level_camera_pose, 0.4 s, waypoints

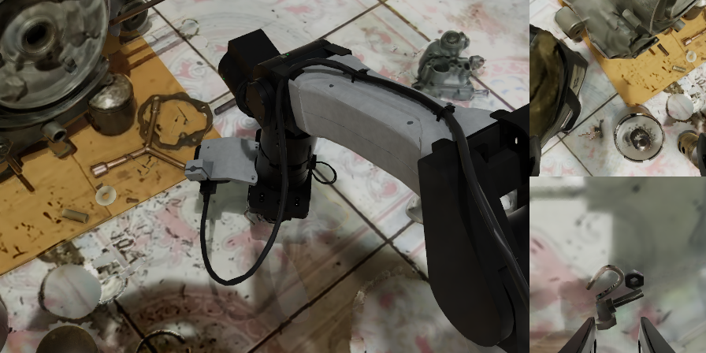R 62 690 375, -1 100 2, 8 -2 100, 28. L -332 415 271, 2 90 44, 100 -3 2, 98. Camera 714, 6 85 52, 100 -7 0
R516672344499600502508498600028 L417604318502590544600497502098

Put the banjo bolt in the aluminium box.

R516676342501600499508501600027
